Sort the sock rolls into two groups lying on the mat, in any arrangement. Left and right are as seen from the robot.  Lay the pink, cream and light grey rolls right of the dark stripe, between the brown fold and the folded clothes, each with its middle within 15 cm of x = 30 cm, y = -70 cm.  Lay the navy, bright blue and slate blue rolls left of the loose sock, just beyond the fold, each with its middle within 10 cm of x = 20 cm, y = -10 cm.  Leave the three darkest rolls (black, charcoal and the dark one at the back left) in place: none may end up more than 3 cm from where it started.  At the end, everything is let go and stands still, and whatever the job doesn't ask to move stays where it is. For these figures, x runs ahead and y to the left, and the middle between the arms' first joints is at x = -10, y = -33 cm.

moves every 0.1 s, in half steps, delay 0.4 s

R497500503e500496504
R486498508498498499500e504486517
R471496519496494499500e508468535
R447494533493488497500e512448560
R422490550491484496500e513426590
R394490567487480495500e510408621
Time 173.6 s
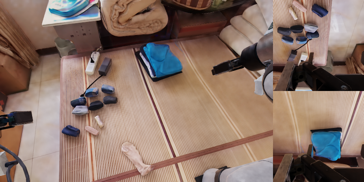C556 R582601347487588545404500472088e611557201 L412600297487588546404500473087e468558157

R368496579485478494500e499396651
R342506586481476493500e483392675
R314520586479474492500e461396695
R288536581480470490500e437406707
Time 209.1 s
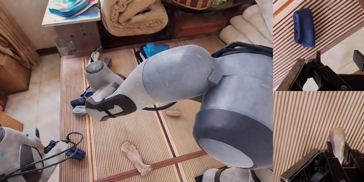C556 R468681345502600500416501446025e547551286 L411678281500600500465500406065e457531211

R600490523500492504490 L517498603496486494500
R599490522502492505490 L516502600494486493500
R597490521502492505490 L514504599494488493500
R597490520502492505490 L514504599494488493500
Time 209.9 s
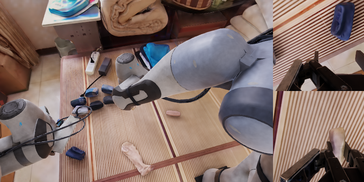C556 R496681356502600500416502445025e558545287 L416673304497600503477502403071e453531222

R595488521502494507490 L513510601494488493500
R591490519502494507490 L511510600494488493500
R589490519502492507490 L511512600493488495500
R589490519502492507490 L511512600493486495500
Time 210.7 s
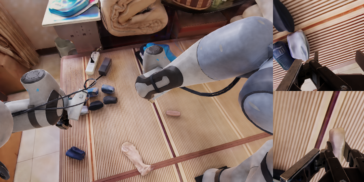C556 R523681367503600499417502444025e567541289 L421672331498600503491502400071e443534239

R587490520502494507490 L503516599493486497500
R588492520502492507490 L501518599493486497500
R588494520504492508490 L501518601494486498500
R586502522504494506490 L501522601494486498500
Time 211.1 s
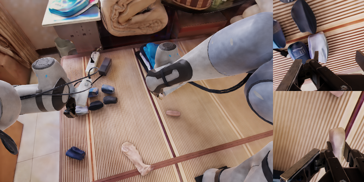C556 R537681372503600499417502444025e571540290 L425672344499600503497503400071e439538248

R582510520504494506490 L501524601494486498500
R556510510502494505490 L494524573494490500500
R544526508502494505490 L492526567494492500500
R533538508503494503490 L489526562494492500500
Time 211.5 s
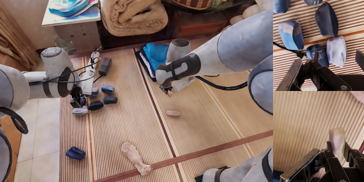C556 R550681377502600499418501443025e575540292 L428672358500600503504503400071e436543256

R533548510503494503490 L490524560494492500500
R525542507504494501490 L489520545494494500500
R517542506504494501490 L489520541494498500500
R507540503503494503490 L487520534493498502500
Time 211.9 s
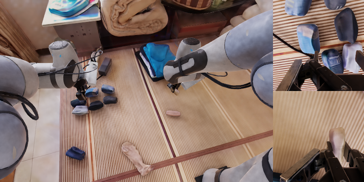C556 R560682380501600499418500443025e577540294 L430674369500600503510503401071e435548264

R501536503503494503490 L486518531495498502500
R501534503503494503490 L487518529
R501532503501494503490 L486518527
R501530503501494503490 L485518524494500500500
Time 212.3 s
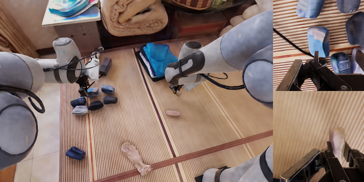C556 R563687381501600499418501443025e576542297 L431675375501600502512502401071e434552269

R500530504503494503490 L485518524494500500500
R500530506503494503490 L485518524494500500500
R499524508503494503490 L485518518
R500518506503494503490 L485516511
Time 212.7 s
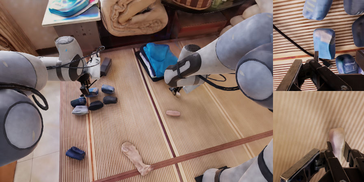C556 R564691380501600499418500443025e575544299 L431676379500600503513503401071e434555272

R499512508503494503490 L485514507
R499510508503494503490 L483512504
R499508508503494503490 L483510504
R499508508503494503490 L483510504
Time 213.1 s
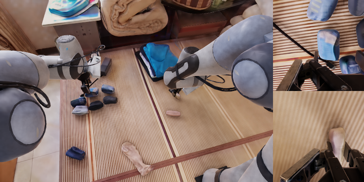C556 R564693380501600499418500443025e574545300 L432677381501600502513502401071e434557274

R500508506 L485510505
R501508503 L490510505
R499504502 L497506503
hold
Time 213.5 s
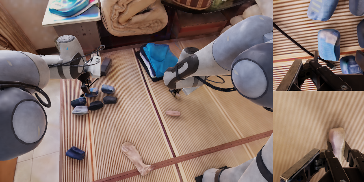C556 R564694380501600499419500442025e574545301 L431678381501600501513501401071e434557274

hold
L501496498
L499496497
L500496496
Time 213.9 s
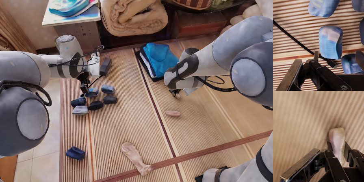C556 R564695381500600500420500440025e574546302 L430679382500600500514500401071e433559276

L500496496
L500496496
L500496496
L500496496
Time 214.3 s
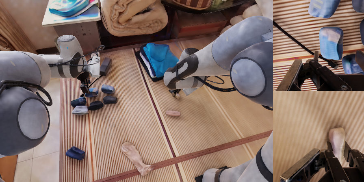C556 R564695381500600500420500440025e574546302 L430679382501600500513500401071e433559276

L500496496
L500496496
L500496496
L500496496
L500496496
L500498496
L501498496
L502500494
L502502494
L501502496
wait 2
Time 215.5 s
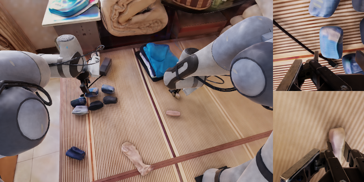C556 R564695381500600500420500440025e574546302 L429679382500600500513500401071e433559276

hold
hold
R501500498500502500517 L503524510500496500500
R501500498500502500517 L506548519500494500500
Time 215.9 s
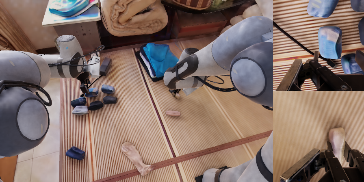C556 R564695381500600500420500440025e574546302 L430679382500600499512499401071e433559276

R501476498500500500517 L505566521502494501500
R501454498500500500512 L508582524502494501500
R501436498 L509582522502494501500
R501426496 L507572520
R502430494 L506556519
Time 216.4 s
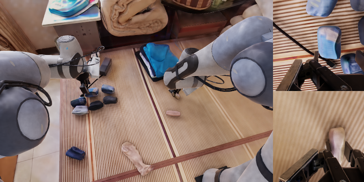C556 R564695381500600500420500441036e574546301 L429680381500600499513499401071e433560276

R507448492 L503538520
R510460491 L501528520
R511470489 L501524520
R511474489500500494500 L502524518
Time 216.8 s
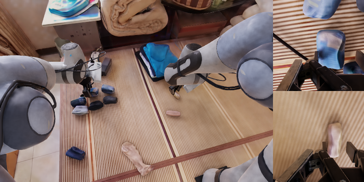C556 R563688382498600500420499441042e576543298 L430689381501600499514498401071e433563279

R511472489 L502526518
R511470489 L503528516
R512470492 L503530516
R512468492 L503530514
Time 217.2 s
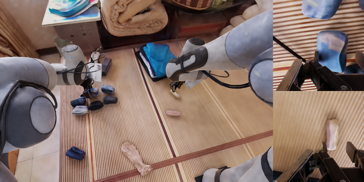C556 R562683382497600500420498440042e578541295 L430691381501600499514499401071e433564280

R512476492 L505528515
R512482492 L505526515
R512486492 L504524517
R512490492 L503522516
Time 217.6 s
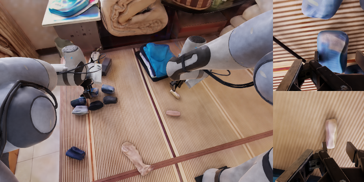C556 R562680382498600500420498440042e578540293 L430692381501600499514499401071e433564280

R512490492 L503522516
R510492491 L501520515
R505494491 L501514513
R504496491 L498506512
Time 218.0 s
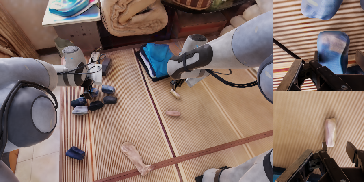C556 R562678382498600500420498440042e579539292 L430693381501600499514499401071e433565280

R502498494 L496500511
L495496507
L497496503
hold
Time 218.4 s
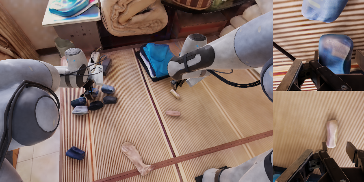C556 R563677382500600500420500440042e580539291 L431696382500600499515499401071e434566281

R501502503 L501498496
R501502503 L502500494
R501502503 L502500494
L502500494
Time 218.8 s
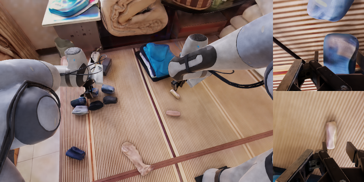C556 R564677381500600500420500440042e580538290 L430695383500600500516501401071e433567282

L501498496
hold
hold
hold
hold
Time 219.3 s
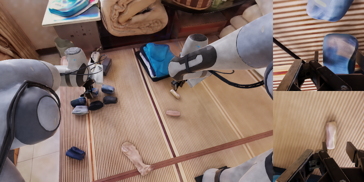C556 R564677381500600500420500440042e580538290 L430695383500600500516500401071e433567282

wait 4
L501498498501500498460
L501498498501500498460
L501498498501500498460
L501498498501500498460
L501500498501500498460
L501500498501500498460
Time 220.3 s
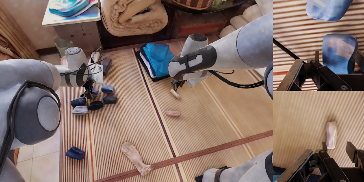C556 R564677381500600500420500440042e580538290 L430696383500600500516500401069e433567282

L501500498501500498460
hold
hold
hold
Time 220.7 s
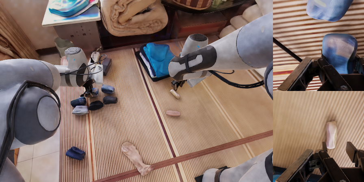C556 R564677381500600500420500440042e580538290 L430695383500600500516500401048e433567282

hold
R471500504500496500525 L503472497
R440496505500490500525 L503446499
R414492506500486500525 L503420493
R398490511500484500512 L503404482
R394488516498484499500 L507406460
R396490516498486499500 L508416439
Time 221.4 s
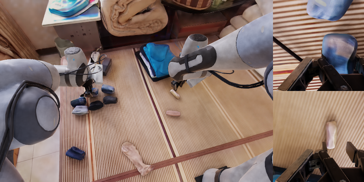C556 R563677381500600500420500440048e580538290 L430695383500600500516500401048e433567281

R399490518496486499500 L512438417
R400492516494486498500 L512454404
R400492516494486498500 L513470396
R398494515495486496500 L513478396
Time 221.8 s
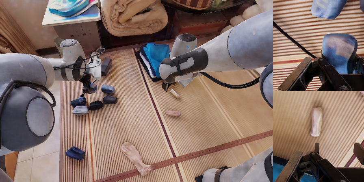C556 R549675381499600502426501432067e577539290 L430683383500600501515501401048e434561277

R396496514497486497500 L513486398501498498490
R394498514497486497500 L513488398
R394498514496486499500 L512488400
R397498513494486498500 L511486402
